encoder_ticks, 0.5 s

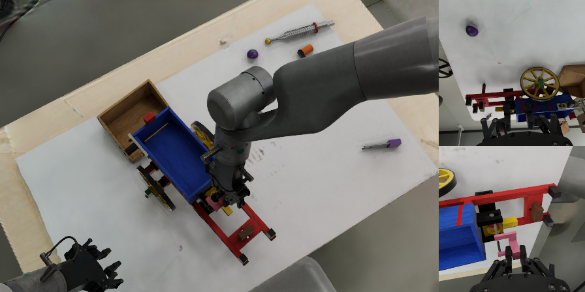R joints 107 25 -127 -94 -117 -33 -51, 346 -41 175, -24 23 -94, -96 -18 21, 12. L joints -110 69 129 -114 129 -26 42, 349 187 194, 8 -50 -86, 99 17 0, 21. Camera 189 64 1038, 27 -16 -95, -51 -86 0
3266,2332,605,979,714,1672,1473,12,793,2836,3517,754,3519,1755,2526,21

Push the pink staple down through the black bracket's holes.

3257,2332,602,970,709,1675,1492,0,793,2836,3517,754,3519,1755,2526,20
